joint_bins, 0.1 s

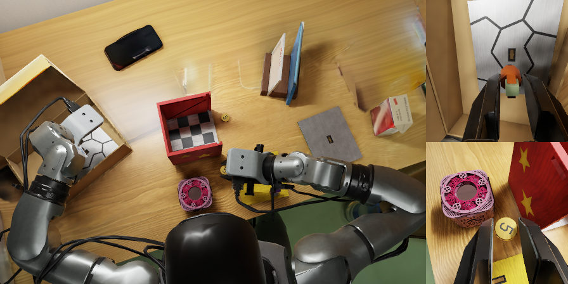R joints -45 -73 44 -45 66 36 15, 196 -32 104, 17 75 -63, 97 -23 0, 19. L joints -74 75 -62 1 -9 62 -71, 293 276 78, 10 4 -99, -79 -60 -10, 17. Camera 97 10 942, 19 -3 -98, -15 -99 0

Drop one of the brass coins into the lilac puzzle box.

124 133 131 129 125 130 131 0 128 128 128 128 128 128 128 0
